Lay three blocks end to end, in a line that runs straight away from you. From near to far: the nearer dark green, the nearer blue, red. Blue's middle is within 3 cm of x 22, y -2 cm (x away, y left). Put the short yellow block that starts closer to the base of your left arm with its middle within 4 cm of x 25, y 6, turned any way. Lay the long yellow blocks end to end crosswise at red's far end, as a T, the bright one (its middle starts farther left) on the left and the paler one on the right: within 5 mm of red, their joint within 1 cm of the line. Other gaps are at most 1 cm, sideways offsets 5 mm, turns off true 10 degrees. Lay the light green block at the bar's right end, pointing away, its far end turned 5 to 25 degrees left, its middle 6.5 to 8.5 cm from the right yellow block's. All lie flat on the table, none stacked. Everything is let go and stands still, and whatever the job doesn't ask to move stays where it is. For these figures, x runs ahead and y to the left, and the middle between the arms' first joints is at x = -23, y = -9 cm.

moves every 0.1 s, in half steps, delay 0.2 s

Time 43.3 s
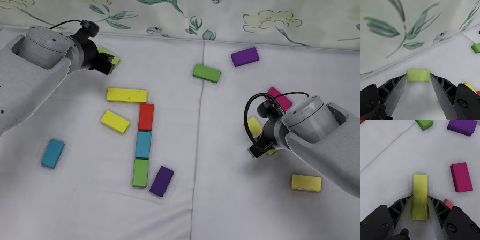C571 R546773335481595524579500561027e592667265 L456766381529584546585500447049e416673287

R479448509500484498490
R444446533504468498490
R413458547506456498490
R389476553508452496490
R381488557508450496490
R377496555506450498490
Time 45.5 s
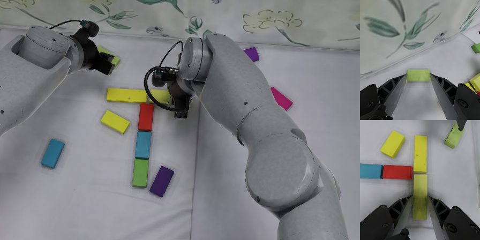C571 R495772357470595512507489599027e540674286 L456766381529584546585500447049e416673287

hold
hold
hold
hold
R500498502500500500523 L500500504500500500527
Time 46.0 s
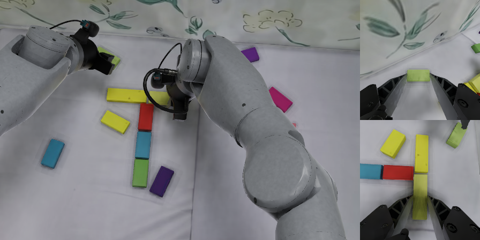C571 R495772357470595512507490599027e540674286 L456766381529584546585500447049e416673287

R500496502500500500523 L498500506500500500527
R510470499500500500518 L500502504500502500515
R520446497
R560450502
R592470500 L504502498
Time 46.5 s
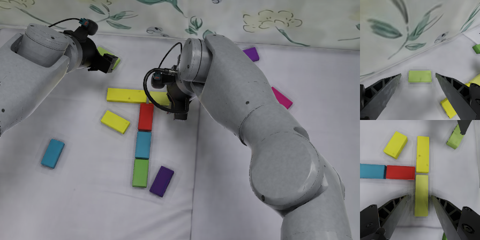C571 R498766356470595512507490599048e547669286 L456766382529584546585500447076e417673288

R616482495 L504502498
R624480495
R626466496
R626454494
R618452495
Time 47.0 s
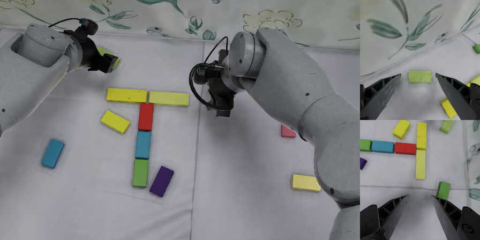C571 R522761354470595512506490599048e564660284 L456766382529584546585500447076e417673288

R612456495e566474468
R584466495e548486473
R558474499
R526486498
R510494501
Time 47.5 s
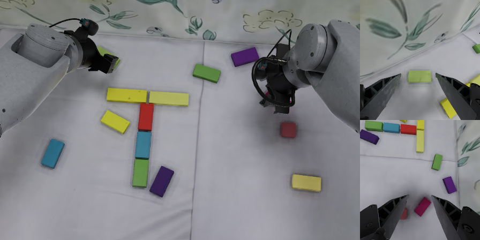C571 R546752353470595512507490599048e578654279 L456766382529584546585500447076e417673288

hold
hold
L502514500
L504530500
L502536498
L500530498
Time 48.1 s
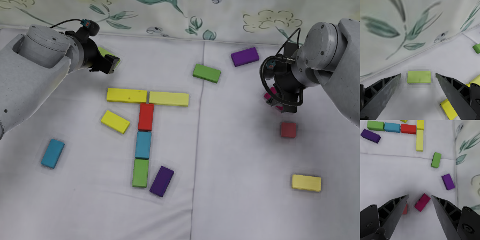C571 R547751353470595512507490599048e579653278 L457768382529584546585500447076e418674288

L500520500
L500512500
L498506502
hold
hold
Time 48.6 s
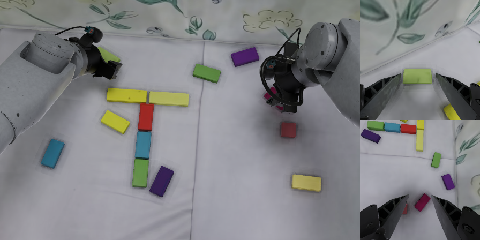C571 R547751353470595512507490599048e579653278 L457773382529584546585500447076e422678288

hold
hold
L500500500500500500460
L500500500500500500460
L500500500500500500460
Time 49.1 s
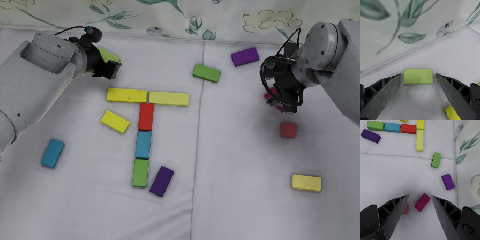C571 R547751353470595512507490599048e579653278 L457773382529584546585500447062e422678288

L500500500500500500460
L500500500500500500460
L500500500500500500460
L510474495502508500490
L521448491502518502490
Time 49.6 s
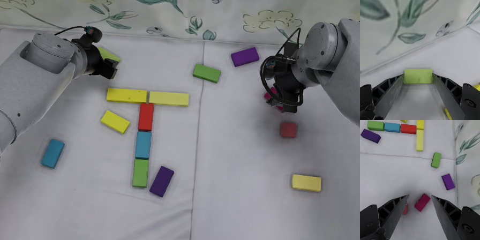C571 R547751353470595512507490599048e579653278 L457773382529584546585500447059e422676288

L557442481502532504490
L590452467504546504490
L615476453504550502490
L623488451504550502490
L629496448502552502490
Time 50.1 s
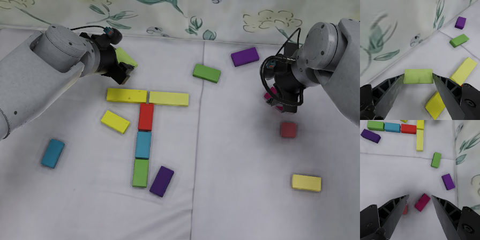C571 R547751353470595512507490599048e579653278 L474764375540584537564504423059e421671290

L627496450504550502490e555508513
L616510455506546502490e565522508
L614526455504542498490
L586528465502532500490
L561520474502522502490
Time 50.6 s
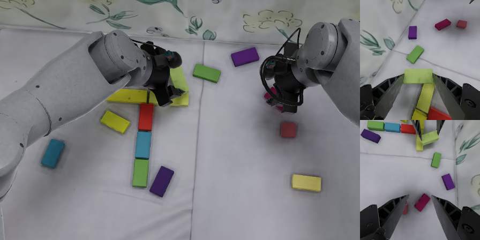C571 R547751353470595512507490599048e579653278 L505766362552583519524508403059e433672293

L527508490502510502490
L508502498
hold
hold
hold
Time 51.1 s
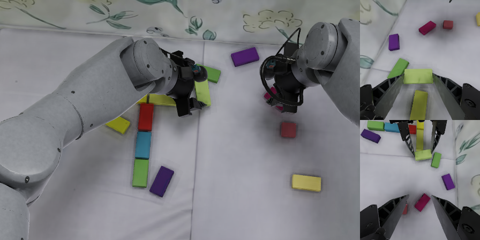C571 R547751353470595512507490599048e579653278 L513769358553584515514509401059e443675292

hold
L496508502
L492516504
L492520502
L492516500
L496510500
L498508500
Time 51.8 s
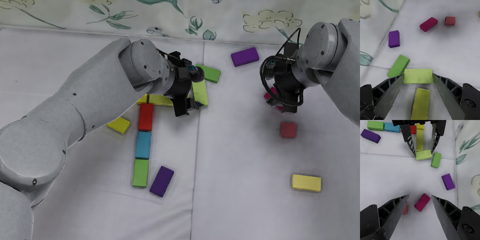C571 R547751353470595512507490599048e579653278 L511772359553584515514509401059e444677292

hold
hold
hold
hold
L500500500498500500514
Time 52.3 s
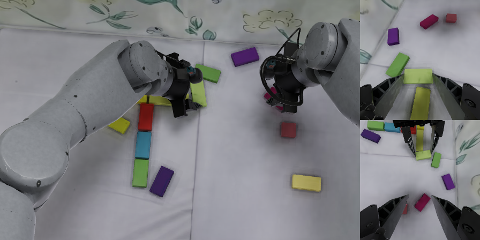C571 R547751353470595512507490599048e579653278 L511773359553584515514509401059e445678291

L500500500498500500513
L500500500500500500510
L500500500
hold
hold
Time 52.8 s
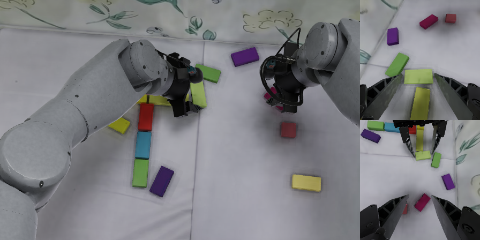C571 R547751353470595512507490599048e579653278 L511773359553584514514508401070e445677292

L500474500
L500448500
L502426526
L503422542
L502426540
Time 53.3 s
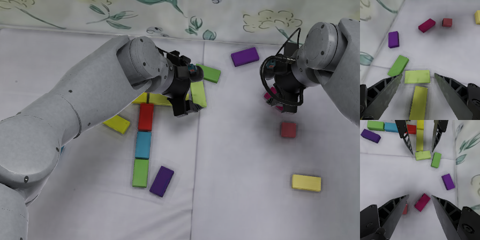C571 R547751353470595512507490599048e579653278 L511765359552584513513507401070e442673293

L504430530
L503456516
L502480508
L500496502
hold
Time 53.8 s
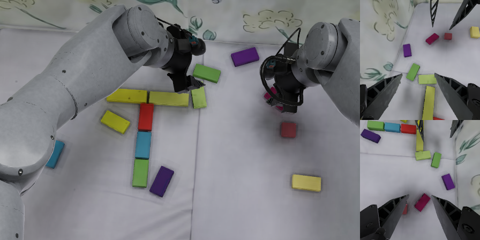C571 R547751353470595512507490599048e579653278 L511753365553584514513508401070e442667295

hold
hold
hold
hold
hold
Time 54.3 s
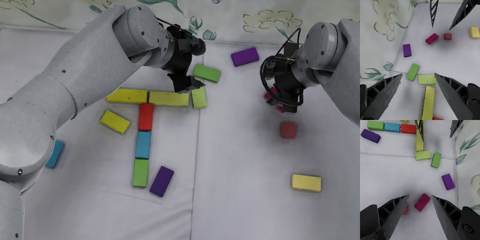C571 R547751353470595512507490599048e579653278 L512753365553584514513508401070e442667295

hold
hold
hold
hold
hold
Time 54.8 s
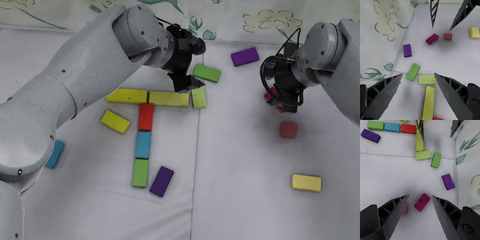C571 R547751353470595512507490599048e579653278 L512753365553584514514508401070e442667295

hold
hold
hold
hold
hold
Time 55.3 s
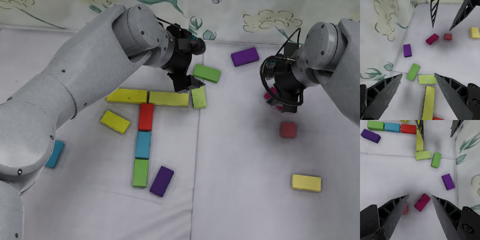C571 R547751353470595512507490599048e579653278 L512753365553584514514508401070e442667295

done
